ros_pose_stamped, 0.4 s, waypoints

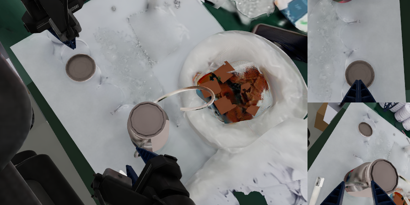R 212 -83 209, 12 74 -67, 83 29 47, 34. L 264 205 140, -2 -47 -88, -100 6 -1, 0. Camera 153 -204 950, 19 24 -95, 78 -63 0
right_pose: {position: {x: 0.2121, y: -0.0831, z: 0.2090}, orientation: {x: -0.459, y: -0.789, z: -0.382, w: 0.144}}
right_gripper: {position: 0.0335}
left_pose: {position: {x: 0.2640, y: 0.2049, z: 0.1403}, orientation: {x: 0.664, y: -0.707, z: 0.170, w: 0.174}}
left_gripper: {position: 0.0000}

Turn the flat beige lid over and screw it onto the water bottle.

right_pose: {position: {x: 0.2127, y: -0.0844, z: 0.2075}, orientation: {x: -0.461, y: -0.788, z: -0.382, w: 0.143}}
right_gripper: {position: 0.0345}
left_pose: {position: {x: 0.2648, y: 0.2052, z: 0.1210}, orientation: {x: 0.650, y: -0.738, z: 0.128, w: 0.127}}
left_gripper: {position: 0.0526}
